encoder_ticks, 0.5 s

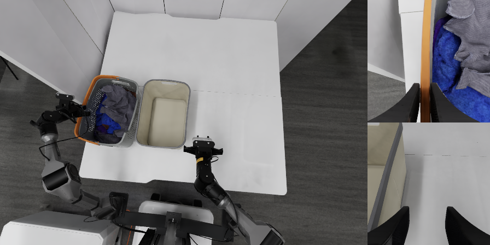R joints 50 85 -65 -55 50 77, 347 -109 271, 78 0 -63, 0 -100 1, 37. L joints 35 118 -100 -28 53 51, 475 520 189, 56 -8 -83, -12 -99 1, 10. Camera 210 -37 1071, 25 2 -97, 8 -100 0
2613,3020,1310,1422,2621,2928,37,2444,3387,911,1731,2653,2625,10

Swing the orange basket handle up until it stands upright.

2613,3020,1310,1422,2621,2928,38,2381,3306,975,1888,2552,2552,5
